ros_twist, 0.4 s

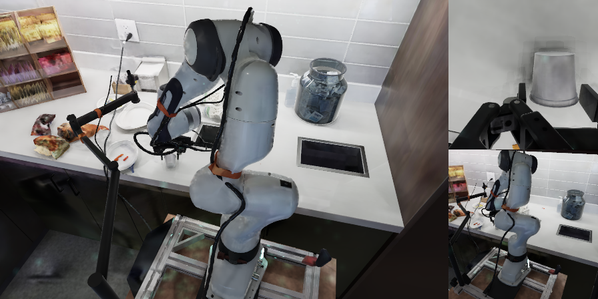R 312 380 24, -4 13 -99, -43 89 13, 60. Camera -397 -75 877, 68 21 -71, 29 -96 0

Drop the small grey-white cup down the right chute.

twist: {linear: {x: 0.000, y: 0.000, z: 0.000}, angular: {x: 0.00, y: 0.00, z: 0.00}}
gripper: {position: 0.049}
